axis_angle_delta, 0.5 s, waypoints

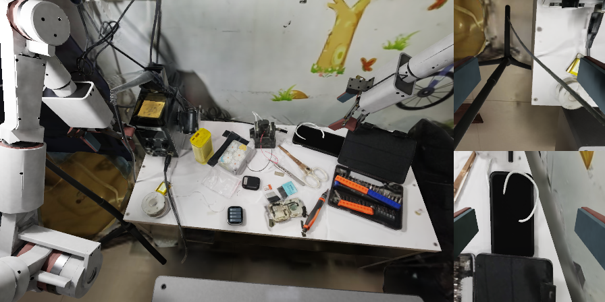R 611 -132 126, 31 28 -91, 92 -34 21, 78. L 477 405 128, 2 0 -100, -1 -100 0, 78. Camera 191 102 583, 54 7 -84, 7 -100 -4

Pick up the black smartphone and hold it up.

right position: -0.4 0.3 -3.2; rotation: -0.95 0.29 -0.07 4.0
left position: 0.0 0.0 0.0; rotation: -0.79 -0.59 -0.16 0.1
